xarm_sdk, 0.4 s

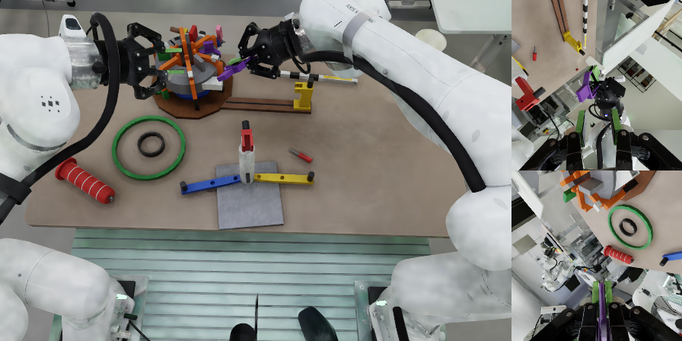R 473 49 304, 1 82 -57, -51 -49 -71, 5. L 392 162 400, 47 -72 -50, 77 7 63, 35. Camera -150 0 1036, 44 0 -90, 2 -100 1
right.set_servo_cartesian([472.8, 48.8, 304.3, -129.1, 24.3, -19.3])
right.set_gripper_position(50)
left.set_servo_cartesian([392.5, 161.7, 400.3, 128.4, 36.0, 58.2])
left.set_gripper_position(366)

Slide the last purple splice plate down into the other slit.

right.set_servo_cartesian([466.5, 73.2, 320.4, -126.7, 38.7, -39.6])
right.set_gripper_position(0)
left.set_servo_cartesian([388.1, 160.5, 402.0, 128.8, 37.4, 61.0])
left.set_gripper_position(376)
